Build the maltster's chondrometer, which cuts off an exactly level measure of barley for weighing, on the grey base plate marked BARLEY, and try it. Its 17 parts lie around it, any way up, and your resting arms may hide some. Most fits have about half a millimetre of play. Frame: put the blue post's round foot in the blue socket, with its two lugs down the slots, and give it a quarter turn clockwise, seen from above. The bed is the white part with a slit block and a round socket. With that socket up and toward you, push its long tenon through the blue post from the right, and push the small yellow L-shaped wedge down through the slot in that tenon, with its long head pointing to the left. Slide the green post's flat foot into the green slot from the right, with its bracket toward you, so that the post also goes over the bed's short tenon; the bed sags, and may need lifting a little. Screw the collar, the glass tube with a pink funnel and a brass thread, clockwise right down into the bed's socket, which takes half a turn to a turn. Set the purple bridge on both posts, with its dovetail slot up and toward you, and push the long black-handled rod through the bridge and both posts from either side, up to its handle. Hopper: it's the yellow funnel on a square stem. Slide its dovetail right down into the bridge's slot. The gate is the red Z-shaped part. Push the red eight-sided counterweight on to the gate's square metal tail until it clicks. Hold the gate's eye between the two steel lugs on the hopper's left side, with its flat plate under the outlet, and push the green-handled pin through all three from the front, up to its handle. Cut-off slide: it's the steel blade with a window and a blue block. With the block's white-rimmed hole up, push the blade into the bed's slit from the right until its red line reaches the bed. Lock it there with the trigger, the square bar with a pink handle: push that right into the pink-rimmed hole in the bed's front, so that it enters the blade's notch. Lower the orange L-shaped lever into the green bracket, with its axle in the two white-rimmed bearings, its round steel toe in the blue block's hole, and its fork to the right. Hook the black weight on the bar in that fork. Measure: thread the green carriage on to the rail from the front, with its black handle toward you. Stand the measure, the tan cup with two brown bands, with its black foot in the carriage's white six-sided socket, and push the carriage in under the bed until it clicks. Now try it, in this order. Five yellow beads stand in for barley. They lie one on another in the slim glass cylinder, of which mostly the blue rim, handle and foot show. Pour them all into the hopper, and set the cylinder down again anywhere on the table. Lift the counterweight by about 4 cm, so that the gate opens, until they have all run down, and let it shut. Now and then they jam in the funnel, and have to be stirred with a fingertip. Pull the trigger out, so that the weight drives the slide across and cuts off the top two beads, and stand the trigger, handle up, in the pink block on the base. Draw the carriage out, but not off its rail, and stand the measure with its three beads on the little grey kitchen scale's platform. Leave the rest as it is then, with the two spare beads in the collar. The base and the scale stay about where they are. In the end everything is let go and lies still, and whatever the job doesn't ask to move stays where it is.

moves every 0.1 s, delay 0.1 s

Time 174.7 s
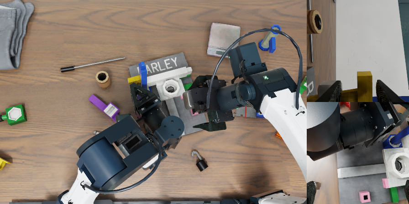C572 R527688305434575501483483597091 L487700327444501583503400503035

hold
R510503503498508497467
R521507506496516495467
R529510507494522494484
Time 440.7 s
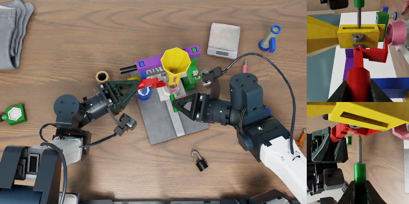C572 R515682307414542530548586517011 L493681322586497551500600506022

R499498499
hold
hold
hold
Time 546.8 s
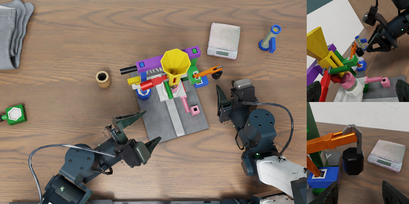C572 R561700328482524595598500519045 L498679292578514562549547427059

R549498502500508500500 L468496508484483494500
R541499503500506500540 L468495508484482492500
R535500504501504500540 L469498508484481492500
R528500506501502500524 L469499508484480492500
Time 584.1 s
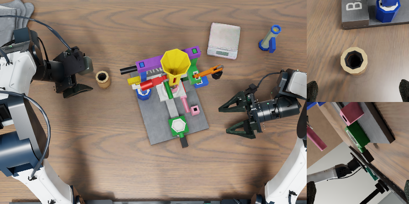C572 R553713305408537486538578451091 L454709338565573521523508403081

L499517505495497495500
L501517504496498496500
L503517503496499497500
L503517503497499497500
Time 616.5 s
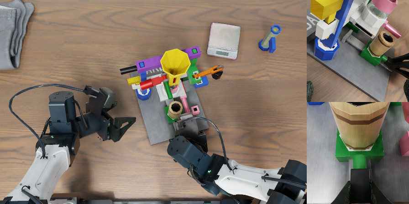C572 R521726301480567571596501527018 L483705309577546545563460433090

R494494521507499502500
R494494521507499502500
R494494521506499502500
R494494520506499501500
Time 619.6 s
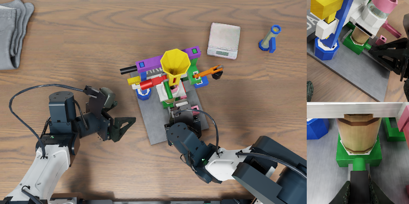C572 R518725314479556580597500525030 L483705309577546545563460433090

R497502497
R496502496498497501500
R496503496498497501500
R498499491498497501500
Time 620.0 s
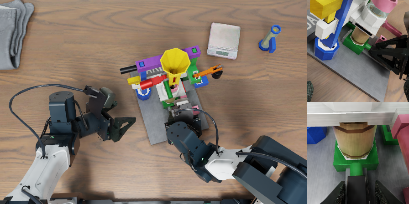C572 R518725314480556580597499525031 L483705309577546545563460433090

R499496487498497501500
R503488476498497501500
R506481467
R507487472
R507497484
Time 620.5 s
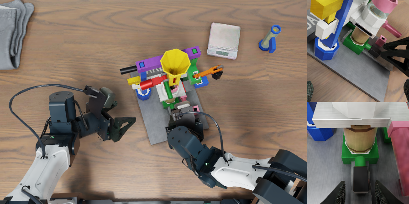C572 R518718309476555580596502528031 L483705309577546545563460433090

R508508489
R508511489497500497500
R507511489497500497500
R507511489497499497500
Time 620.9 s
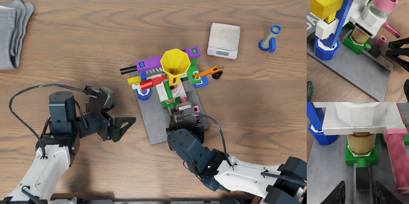C572 R518718308477555580596502526031 L483705309577546545563460433090

R506507492
R503503496
R500500498
hold
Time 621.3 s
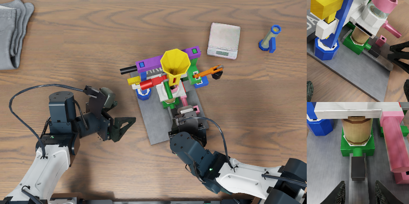C572 R520719307478557579596500527031 L483705309577546545563460433090

hold
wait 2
R515501500500502501523
R530500501500505501523
R540499503500506502511
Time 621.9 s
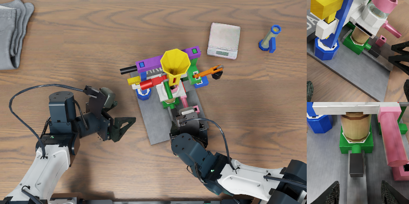C572 R524720305479557579597501525053 L483705309577546545563460433090

R529497506501505502500
R529498506501505501500
R532498508501505501500
R539497510501507501500
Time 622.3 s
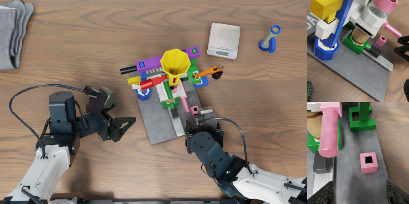C572 R538719308487556582599504514053 L483705309577546545563460433090

R538496515502507501500
R535495518502506501500
R533496519502506501500
R529495523503504501500
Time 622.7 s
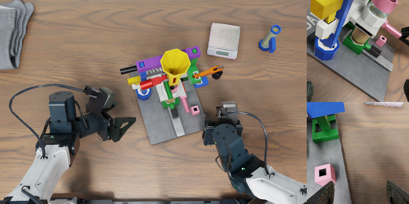C572 R550718313495554584600506502053 L483705309577546545563460433090

R527495527504503501500
R527498529502503500500
R515499521
R512493528504499499500
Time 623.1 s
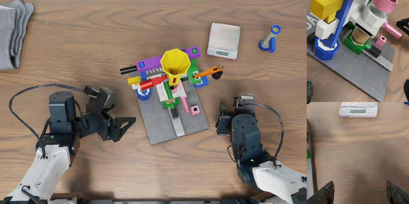C572 R561718319502553585599508493053 L483705309577546545563460433090

R515488537507499499500
R522490542507500499500
R514493532505498499500
R515494532505498498500
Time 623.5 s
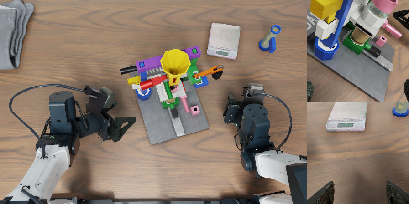C572 R568716328505548588599509490053 L483705309577546545563460433090

R519493535506498497500
R526493541507499497500
R517494531506498497500
R518495529506497497500
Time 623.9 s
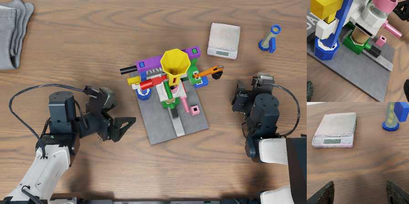C572 R575716337507543590599509488053 L483705309577546545563460433090

R523495531507497496500
R530495535507498495500
R532496535507498495500
R530495532508497494500
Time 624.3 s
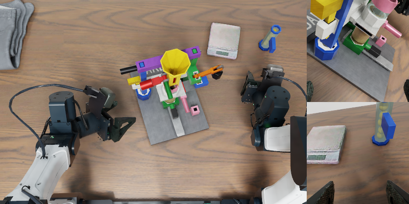C572 R584715345510537592599507487053 L483705309577546545563460433090

R525496527507497495500
R520497523506496494500
R518497521505496495500
R517496520505497495500
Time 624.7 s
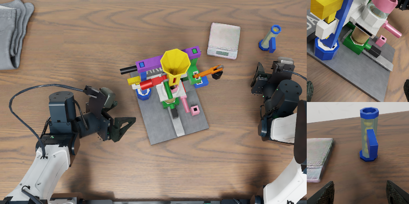C572 R592714352511531594599505487053 L483705309577546545563460433090

R512497515504497496500
R509497515503497496500
R508499515503497496500
R510499516503498496500
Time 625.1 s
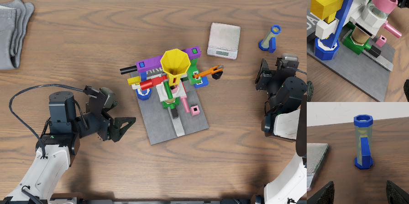C572 R594714355510528595599503489053 L483705309577546545563460433090

R509500514502498497500
R507499514502498497500
R505500515502498497500
R505503515501498498500
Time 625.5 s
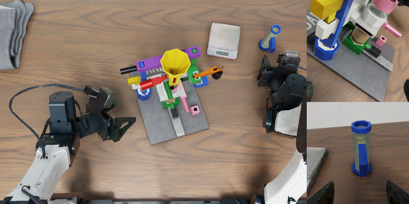C572 R595713357510527596599502489053 L483705309577546545563460433090

R504504513
R504503510
R503503508
R503503507
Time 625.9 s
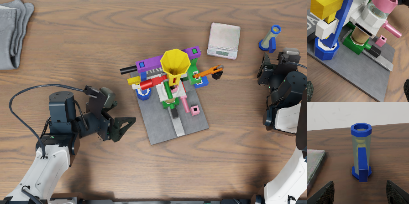C572 R596713359509526596599502490053 L483705309577546545563460433090

R503503507
R503503508
R503502505
R503501503
R502501501
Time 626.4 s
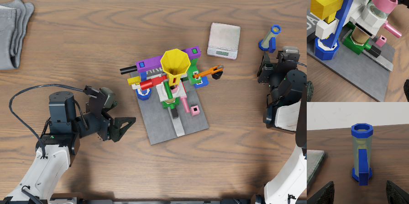C572 R596714360508526596600501491053 L483705309577546545563460433090

hold
hold
hold
hold
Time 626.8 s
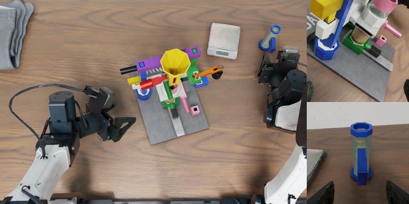C572 R596714360508526596600501491053 L483705309577546545563460433090

R502502509
R504504517
R504506521
R502506519
R501504513
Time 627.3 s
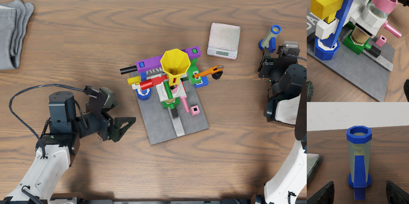C572 R598716367508526596600501491053 L483705309577546545563460433090

R500503511
R499503510
R499503509
R500504508
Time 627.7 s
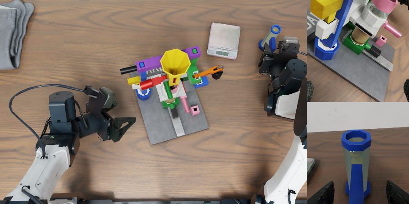C572 R599716370508526596600501491053 L483705309577546545563460433090

R499503508
R499503507
R498503506
R498503506
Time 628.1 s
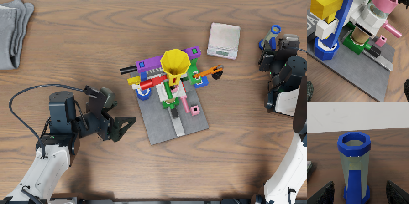C572 R599717373508526596600501491053 L483705309577546545563460433090

R497503504
R497502502
R497502501
R497501501
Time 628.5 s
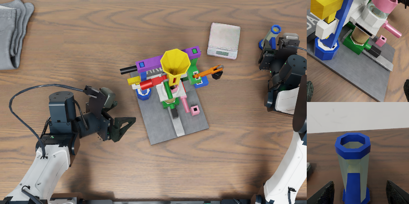C572 R599717373508526596600501491053 L483705309577546545563460433090

R497501501
R497502501
R497501501
R498501501
hold
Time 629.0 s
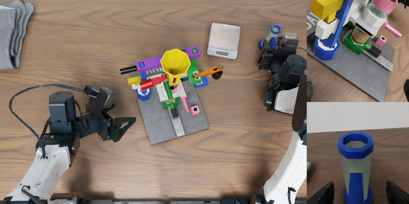C572 R599718373508526596600501491053 L483705309577546545563460433090

hold
hold
hold
hold
